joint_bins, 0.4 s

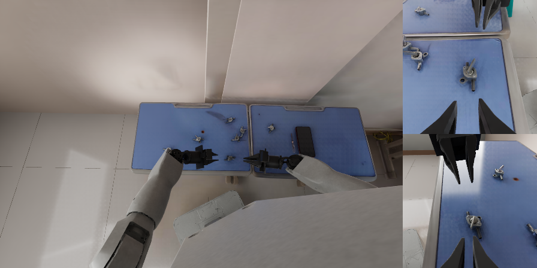R joints 25 -33 17 71 -12 37 36, 273 -251 58, 54 77 -34, 83 -56 3, 9. L joints 18 12 -59 -49 -5 -30 52, 346 -129 48, -30 -84 -45, -92 38 -9, 22. Torso joints -47. Base. Head -26 70. Camera 180 29 975, 31 -15 -94, -43 -90 0

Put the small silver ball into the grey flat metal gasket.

done
